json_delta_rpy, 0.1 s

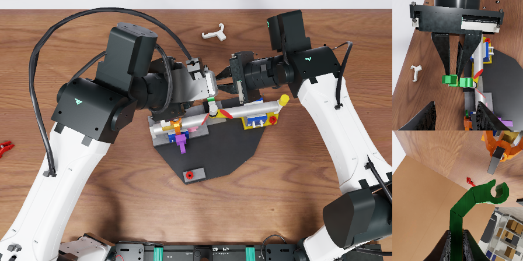R 368 -15 268, 9 83 -55, -88 -20 -44, 12. L 321 31 345, 40 -61 -68, -91 -20 -36, 34. Camera 41 24 908, 32 0 -95, 0 -100 0

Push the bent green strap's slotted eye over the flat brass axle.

{"right": {"rotation": {"roll": 0.1, "pitch": 0.1, "yaw": -0.1}, "grip": 0.00}}
